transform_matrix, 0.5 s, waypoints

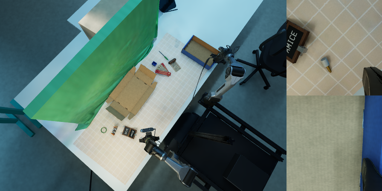R 156 -635 50, -3 -18 -98, -100 -3 3, 8. L 226 280 143, 14 -15 -98, -69 -73 1, 0. Camera 319 238 1218, 13 -16 -98, -78 -63 0
right matrix: 0.036 -0.999 -0.027 0.156 -0.983 -0.031 -0.181 -0.635 0.180 0.033 -0.983 0.050; gripper: 0.008
left matrix: 0.713 -0.688 0.137 0.226 -0.672 -0.726 -0.145 0.280 0.199 0.011 -0.980 0.143; gripper: 0.000

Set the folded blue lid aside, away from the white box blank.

right matrix: 0.040 -0.999 -0.013 0.160 -0.982 -0.037 -0.188 -0.635 0.187 0.020 -0.982 0.040; gripper: 0.000
left matrix: 0.713 -0.687 0.136 0.226 -0.672 -0.726 -0.145 0.280 0.199 0.012 -0.980 0.143
